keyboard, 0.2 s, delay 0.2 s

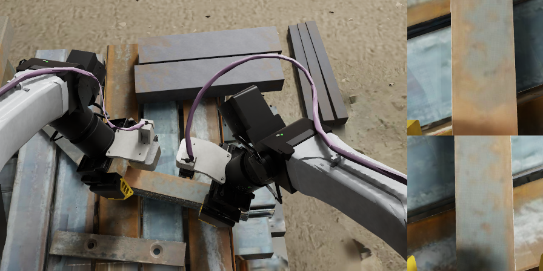R 14 673 283, -48 87 9, 25 3 97, 70. L -123 685 324, 48 86 -16, -25 -4 -97, 69. Camera 735, 0 86 50, 100 0 0

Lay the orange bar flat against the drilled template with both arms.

R> d3 r2 s1 l1 L> d1 r3 j1
